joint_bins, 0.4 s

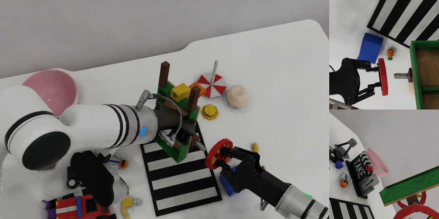R joints -19 102 -139 -79 11 -33 -50, 308 -106 145, 81 55 -21, 47 -38 80, 23. L joints -46 -92 119 99 -67 -59 -181, 359 -40 243, 23 -64 -73, 88 46 -12, 4. Camera 111 68 804, 45 -11 -89, -25 -97 0

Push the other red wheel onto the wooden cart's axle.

126 140 127 152 121 94 115 76 128 128 128 128 128 128 128 0
